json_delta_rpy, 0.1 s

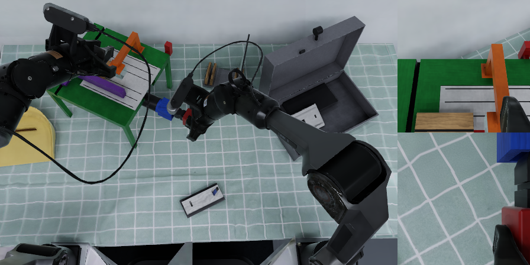R 335 -12 98, 17 34 -93, 90 -44 0, 34. L 408 179 293, 71 -36 -60, -45 -89 0, 25. Camera 0 2 847, 37 -3 -93, -1 -100 3

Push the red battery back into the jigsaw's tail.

{"right": {"position": {"x": -0.1, "y": -0.1, "z": -0.4}, "rotation": {"roll": -0.1, "pitch": 0.1, "yaw": 0.0}, "grip": 0.00}, "left": {"grip": 0.26}}
